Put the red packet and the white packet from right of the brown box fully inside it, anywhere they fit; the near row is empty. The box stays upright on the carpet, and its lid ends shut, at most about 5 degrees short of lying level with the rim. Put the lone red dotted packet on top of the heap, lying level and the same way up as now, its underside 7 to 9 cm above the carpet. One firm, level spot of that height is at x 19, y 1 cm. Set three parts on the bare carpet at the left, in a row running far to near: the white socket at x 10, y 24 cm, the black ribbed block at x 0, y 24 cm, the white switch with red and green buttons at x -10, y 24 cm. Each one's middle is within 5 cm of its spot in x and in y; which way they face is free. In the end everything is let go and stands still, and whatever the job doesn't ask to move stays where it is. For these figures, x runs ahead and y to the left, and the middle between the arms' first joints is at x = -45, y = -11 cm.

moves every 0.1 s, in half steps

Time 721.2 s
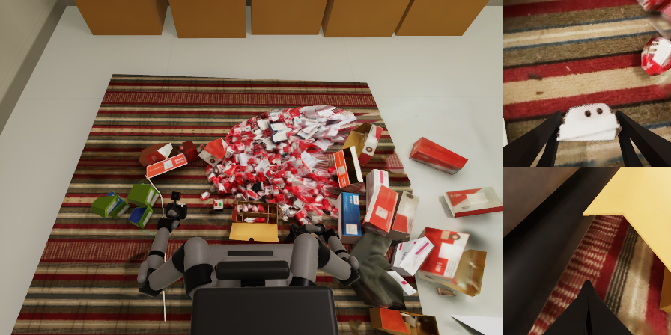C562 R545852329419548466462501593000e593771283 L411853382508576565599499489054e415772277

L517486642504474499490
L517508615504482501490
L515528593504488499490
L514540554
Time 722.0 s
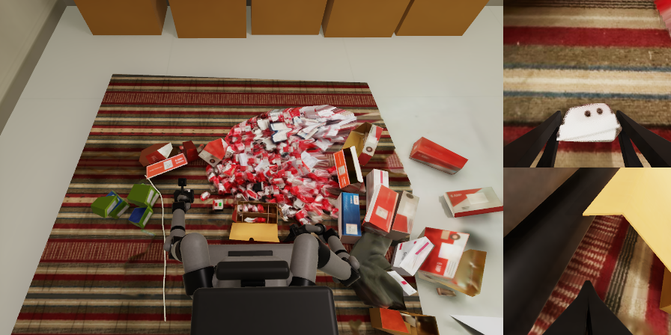C562 R545852329419548466462501593000e593771283 L413863404499575566600500501055e433774306

L500502502502502500530
L499498502502500500527
L499498502500500500507
hold
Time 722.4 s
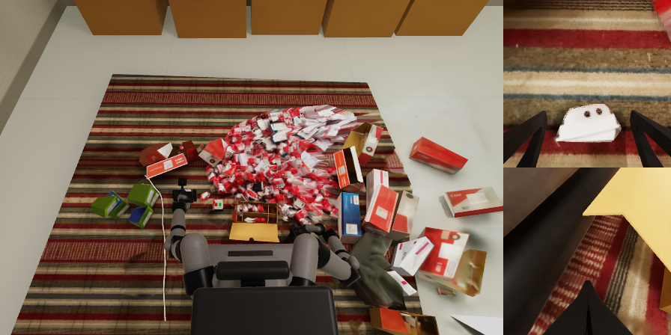C562 R545852329419548466462501593000e593771283 L413863405500575566600500501083e433774306

hold
hold
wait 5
L500486494
L500470490
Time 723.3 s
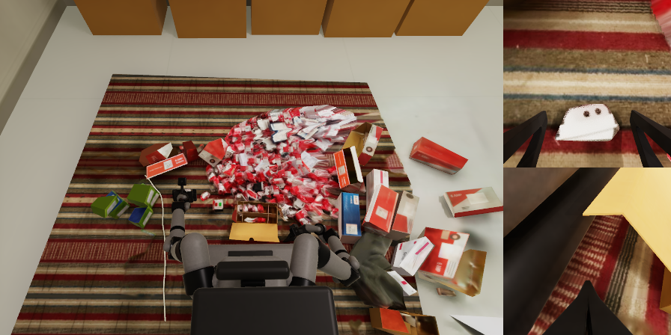C562 R545852329419548466462501593000e593771283 L414861405500574567600498501083e431774304

L499432480500502502500
L503414462496506501500
L528430456484532504500
L548456455471554507500
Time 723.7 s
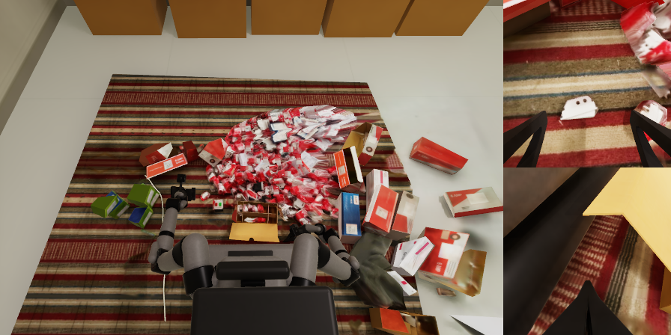C562 R545852329419548466462501593000e593771283 L418847398509579561599499487083e419771294

L562476460468564510500
L560468477474566513500
L558466485475564517500
L557470482476562518500
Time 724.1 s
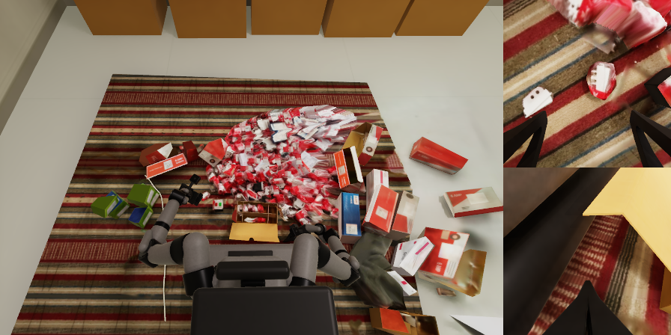C562 R545852329419548466462501593000e593771283 L432844391524591534583499444083e413758299

L562470482478564520500
L562472482481564521500
L562474484484562525500
L566476483486562526500
